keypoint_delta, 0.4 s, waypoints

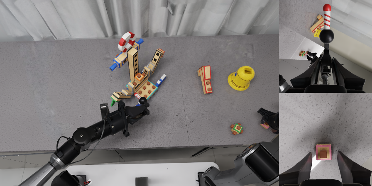R 558 860 242, 17 97 17, 71 0 -71, 49. L -1 677 244, 83 22 51, -5 -88 47, 20. Camera 888, -2 91 42, 100 2 0

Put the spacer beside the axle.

R502509504499499505507499500 L500500500501517490499482509
